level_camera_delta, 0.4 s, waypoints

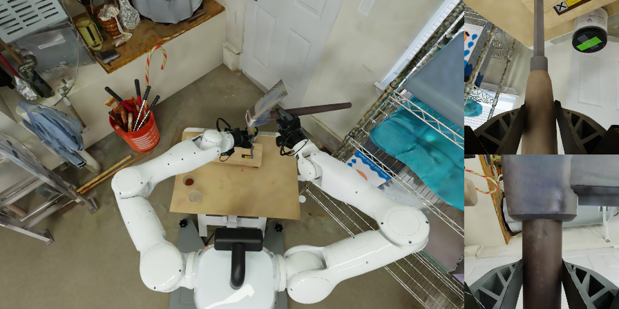R 194 805 594, -43 4 90, 7 -99 8, 32. L 107 976 598, 67 53 52, -69 19 70, 30. Camera 1220, 2 89 45, 100 -2 0

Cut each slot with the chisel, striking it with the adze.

R500500500500500500468 L514498472523522506470
